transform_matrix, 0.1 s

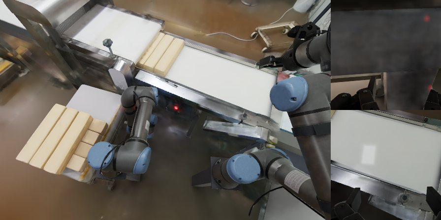R 368 -371 427, 49 0 -87, -1 -100 -1, 88. L 474 409 -363, 29 88 -38, 95 -31 0, 53. Camera -119 29 920, 46 2 -89, 9 -100 2
right matrix: 0.869 -0.013 0.495 0.368 -0.015 -1.000 -0.001 -0.371 0.495 -0.007 -0.869 0.427; gripper: 0.088
left matrix: 0.114 0.950 0.289 0.474 0.360 -0.311 0.880 0.409 0.926 0.003 -0.378 -0.363; gripper: 0.053

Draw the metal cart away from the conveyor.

left matrix: 0.112 0.952 0.286 0.472 0.358 -0.307 0.882 0.415 0.927 0.004 -0.375 -0.363; gripper: 0.052
